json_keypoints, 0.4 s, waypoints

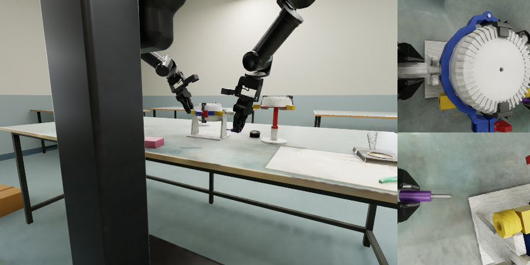R 397 -185 66, 5 24 -97, 97 -24 -1, 16. L 503 132 132, -1 -46 -89, -100 2 0, 21. Camera -479 -451 212, 87 47 -18, 47 -88 0
{"right": {"points": [391.2, -213.8, 182.0, 379.5, -180.2, 66.0, 414.3, -188.9, 65.5]}, "left": {"points": [504.1, 187.0, 238.9, 482.8, 132.1, 132.3, 523.8, 131.1, 132.5]}}

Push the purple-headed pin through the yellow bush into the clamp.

{"right": {"points": [419.3, -207.6, 254.9, 412.2, -176.4, 138.9, 432.1, -178.2, 138.9]}, "left": {"points": [503.5, 185.5, 235.4, 491.6, 131.5, 128.5, 511.6, 130.9, 128.5]}}
